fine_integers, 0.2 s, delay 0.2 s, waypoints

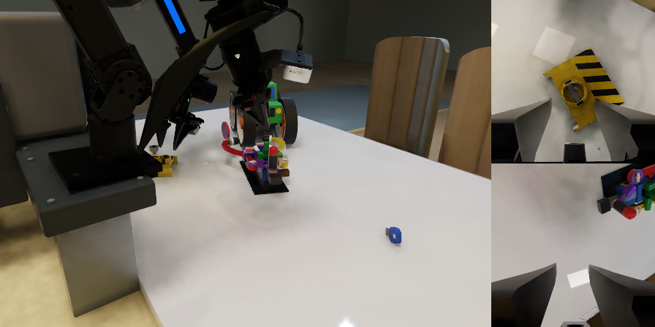R 250 -273 224, 42 1 -91, 65 69 32, 31. L 244 115 70, -46 -21 -86, -40 92 -1, 48. Camera -146 -737 383, 56 74 -37, 79 -61 0
24992,-27297,22360,10748,25150,2571,3109,24399,11547,6956,5365,-25674,1564,4761

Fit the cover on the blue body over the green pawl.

25002,-27397,22399,10853,25190,2596,3227,23798,11381,5140,5406,-25716,1507,4778
